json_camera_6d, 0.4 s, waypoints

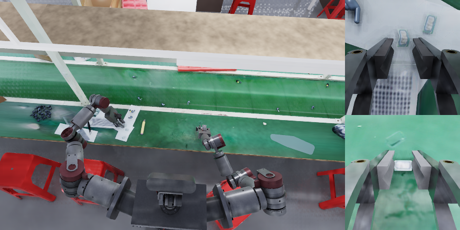R 220 91 1505, 6 -24 97, 99 11 -4, 23. L -371 69 1513, 29 47 83, 1 87 -49, 26. Camera 1375, 1 -49 -87
{"right": {"position": [0.220, 0.091, 1.505], "rotation": [0.094, -0.966, -0.242, 0.994, 0.107, -0.038], "gripper": 0.023}, "left": {"position": [-0.371, 0.069, 1.513], "rotation": [0.958, -0.149, -0.246, 0.009, 0.871, -0.492], "gripper": 0.026}}

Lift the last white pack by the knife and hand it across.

{"right": {"position": [0.154, 0.130, 1.480], "rotation": [0.189, -0.950, -0.249, 0.970, 0.220, -0.104], "gripper": 0.017}, "left": {"position": [-0.371, 0.069, 1.513], "rotation": [0.958, -0.150, -0.246, 0.009, 0.871, -0.492], "gripper": 0.026}}
